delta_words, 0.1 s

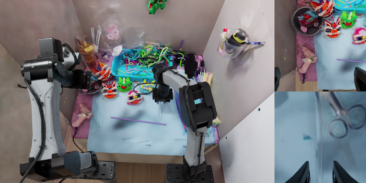R 122 820 453, 1 100 -2, 100 -1 -4, 32. L -244 540 394, 2 87 49, 100 1 -5, 98. Camera 860, -1 84 54, 100 1 0

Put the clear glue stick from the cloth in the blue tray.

R left 3 down 11 away 3 tipaway 0
